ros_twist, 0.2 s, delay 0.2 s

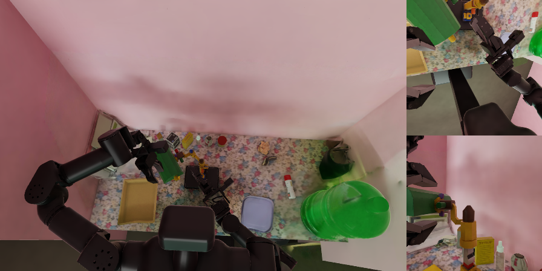R 373 15 243, 78 63 -1, 0 -3 -100, 59. L 308 165 377, -47 -43 -77, -88 16 45, 59. Camera 65 -43 1399, 40 2 -92, 6 -100 1

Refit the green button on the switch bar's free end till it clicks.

right_twist: {linear: {x: -0.028, y: -0.066, z: 0.019}, angular: {x: -0.02, y: -0.03, z: 0.20}}
right_gripper: {position: 0.060}
left_twist: {linear: {x: 0.002, y: 0.001, z: 0.001}, angular: {x: 0.00, y: 0.00, z: 0.00}}
left_gripper: {position: 0.060}
